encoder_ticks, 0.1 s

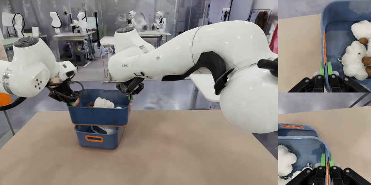R joints 36 34 -1 -71 -12 119 46, 666 17 180, 33 -2 -94, -7 -100 0, 4. L joints -1 -7 -11 -134 5 155 -9, 597 290 183, 50 -4 -86, -9 -100 0, 4. Camera -83 -17 554, 91 -1 -42, -1 -100 0
2457,2437,2038,1244,1909,3400,2569,4,2041,1963,1924,528,2104,3817,1950,4

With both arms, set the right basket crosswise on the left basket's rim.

2459,2438,2036,1239,1902,3409,2576,0,2042,1964,1921,526,2105,3816,1945,0
